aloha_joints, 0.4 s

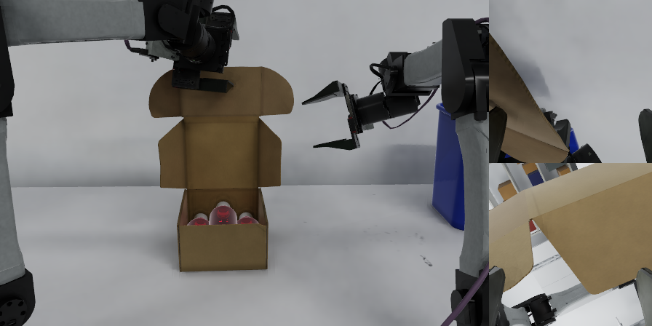R joints 0 114 96 -34 -64 57, 437 -141 243, 26 90 -35, -36 -24 -90, 87. L joints -39 94 94 -21 -30 -97, 430 33 369, 94 -12 -32, 30 -12 95, 87. Camera -398 -15 464, 94 2 -35, 2 -100 0
[-0.679, 1.637, 1.634, -0.366, -0.519, -1.686, 1.00, 0.002, 1.992, 1.668, -0.594, -1.121, 0.991, 1.00]

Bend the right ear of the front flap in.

[-0.650, 1.661, 1.705, -0.405, -0.438, -1.659, 1.00, 0.019, 2.036, 1.723, -0.557, -1.219, 1.065, 1.00]
